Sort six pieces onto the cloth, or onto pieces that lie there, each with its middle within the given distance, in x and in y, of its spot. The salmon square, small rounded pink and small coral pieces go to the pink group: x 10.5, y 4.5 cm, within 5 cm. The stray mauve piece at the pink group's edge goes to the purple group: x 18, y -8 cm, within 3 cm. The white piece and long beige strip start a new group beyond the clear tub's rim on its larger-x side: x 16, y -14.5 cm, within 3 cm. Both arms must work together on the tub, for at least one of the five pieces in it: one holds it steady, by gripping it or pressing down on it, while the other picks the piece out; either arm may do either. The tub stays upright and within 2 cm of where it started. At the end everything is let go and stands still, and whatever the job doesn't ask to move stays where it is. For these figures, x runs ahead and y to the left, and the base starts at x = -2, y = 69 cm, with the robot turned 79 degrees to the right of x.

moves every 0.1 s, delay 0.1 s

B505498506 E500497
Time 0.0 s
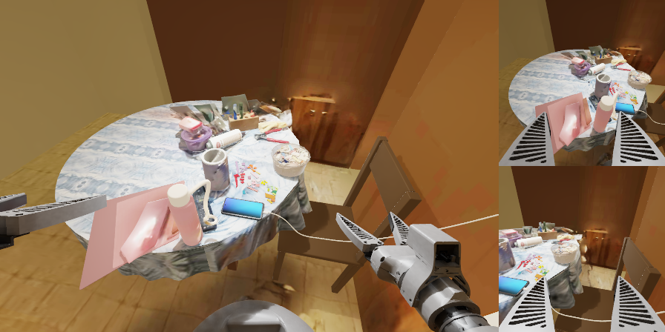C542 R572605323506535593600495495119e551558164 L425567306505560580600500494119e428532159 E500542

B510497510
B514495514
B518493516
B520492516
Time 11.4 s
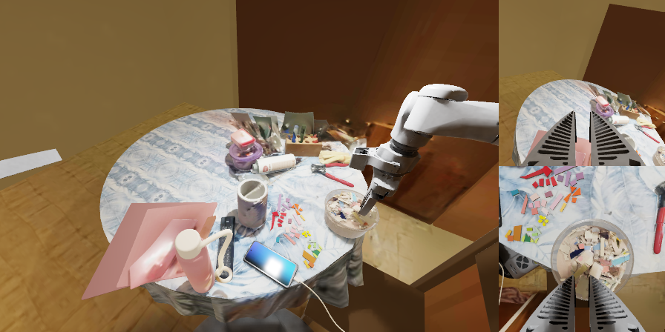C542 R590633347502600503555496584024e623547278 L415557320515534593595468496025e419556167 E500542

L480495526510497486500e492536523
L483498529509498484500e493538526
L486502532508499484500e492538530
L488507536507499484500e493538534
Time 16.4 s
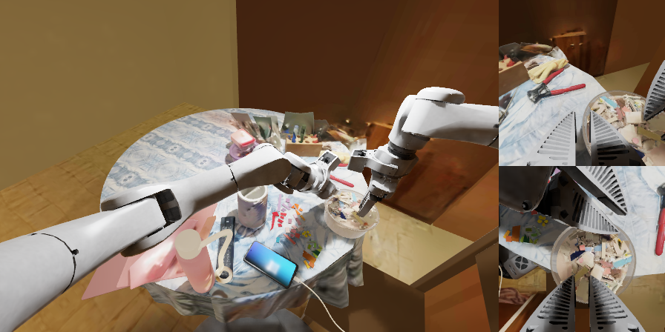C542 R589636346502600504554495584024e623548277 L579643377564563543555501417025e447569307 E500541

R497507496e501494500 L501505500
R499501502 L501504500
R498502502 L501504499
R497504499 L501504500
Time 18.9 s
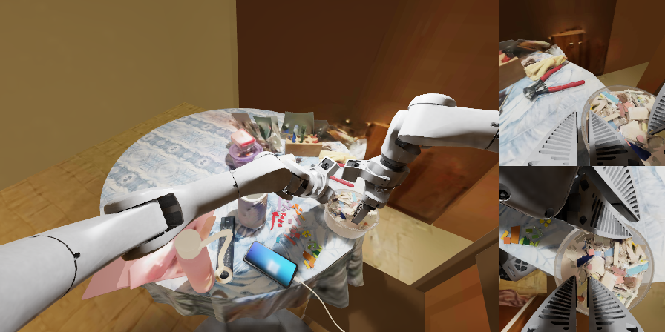C542 R586642344502600504554496584019e623546278 L580647377565563543555501416019e448570306 E500541

R500503498500500500495 L499500501500500500495
R500502499500500500495 L499500501500500500495
R500502499499500500495 L499500501500500500495
R500502499499500500495 L499500501500500500495
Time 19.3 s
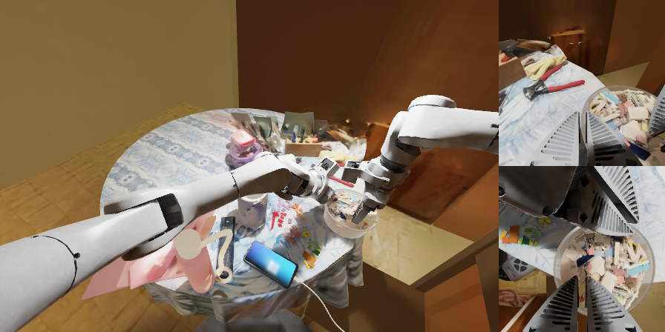C542 R586643344502600504554495584011e623546277 L580648377565563543554501416007e448570306 E500541

R499502498500500500495 L500499501500500500495
R500501498500500500495 L500499501500500500495
R500501498499500500495
R500501498499500500495
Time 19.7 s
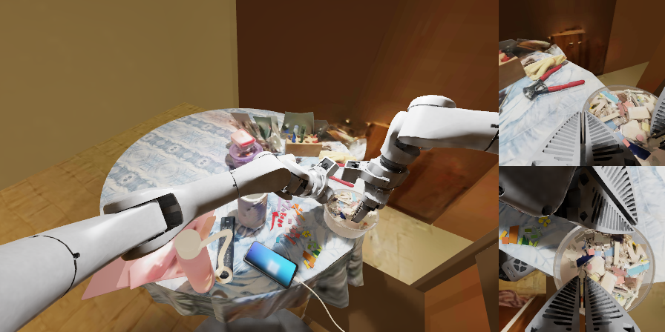C542 R586643344502600504554496584006e623546278 L580648377565563543554501416005e448570306 E500541

R500501499500500500495 L500500501500500500508
R500501499500500500508
hold
hold
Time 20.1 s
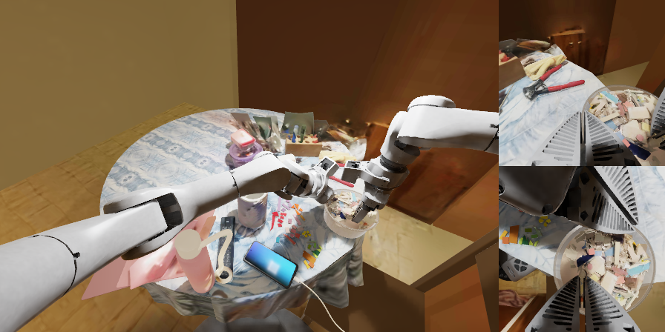C542 R586643344502600504554495584006e623546278 L580648377565563542554501416005e448570306 E500541

R500495499
R500489499
R498483512
R496479529502500500500
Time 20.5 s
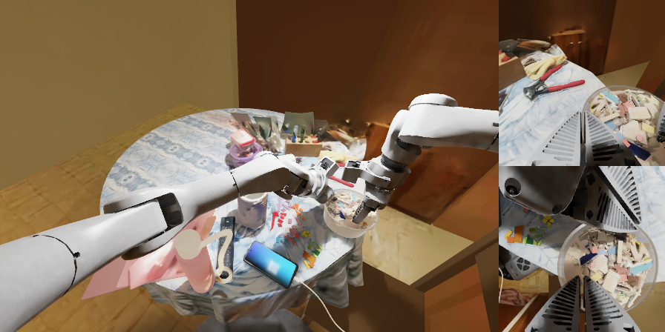C542 R586641344501600503554497584006e623545279 L580648377565563543554501416005e448570306 E500541

R495482528
R493488530502499501500
R492492536
R490492543503499501500
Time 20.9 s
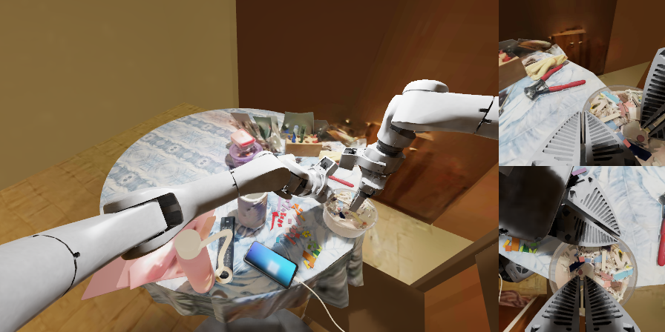C542 R584637352500600503554497584006e620544284 L579648378564563543555501417005e448570306 E500541

R492492533503499501500 L505500493
R490495528e487493518 L504500494
R488496534502500501500e481493523 L503500495
R484494543503499502500 L502500497
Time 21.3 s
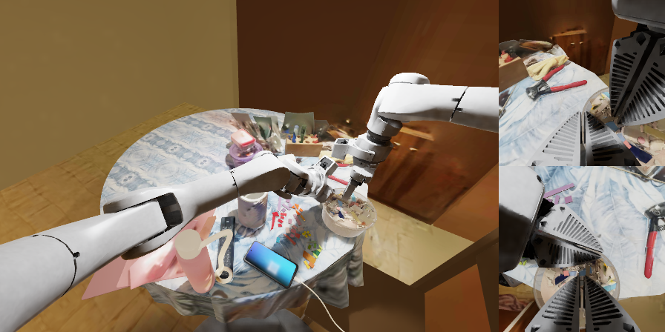C542 R580636366499600504555497584006e613543293 L580647378565563543555501416005e448570306 E500541

R489495529 L501501498
R485498527 L501500498
R478499535503498501500 L503499496
R472500541504497501500 L506500493
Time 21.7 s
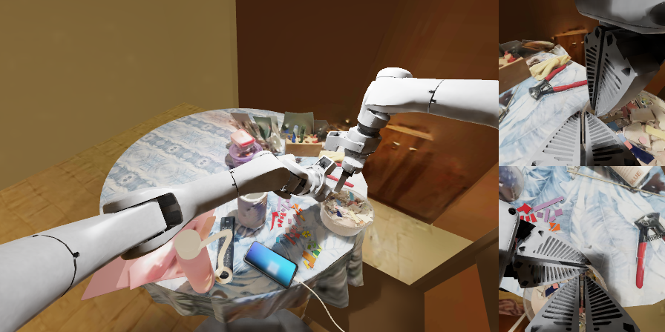C542 R579636371498600503556499583006e608542298 L578647379564563544556503417004e448570306 E500541

R500500500500500500500 L503500495 B500500500
R500500500500500500500 L508499490
R499499502 L505500492
R499498500 L501501497
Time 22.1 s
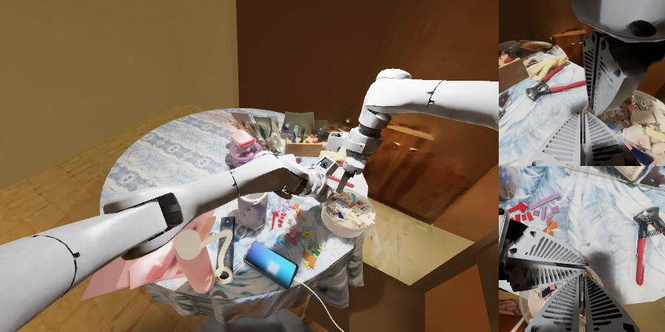C542 R580637371499600502559499581006e607543299 L579647378564563544555502416004e448570306 E500541

R499498500e502499498 L501500497
R499498502 L501500497
R499498502 L501500497
R506494509502500501500 L501500497
R514490517 L501500498
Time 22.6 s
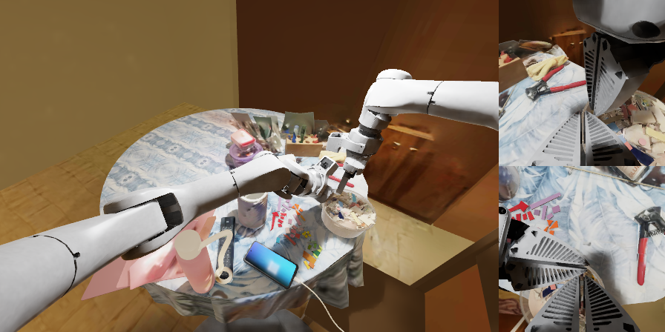C542 R581637371499600502558499581006e607543299 L580647378565563543555502416004e448570306 E500541

R513488528503500501500 L500500498
R506489537503500501500
R501491534
R489496530502499501500
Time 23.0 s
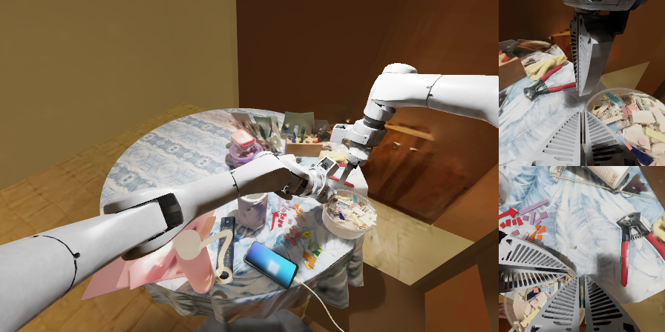C542 R585634382497600504559498581006e602542303 L580647377565563543554501416004e448570306 E500541

R479500530e470499518
R472503529502499501500e463501519
R481498522503499500500
R477502515
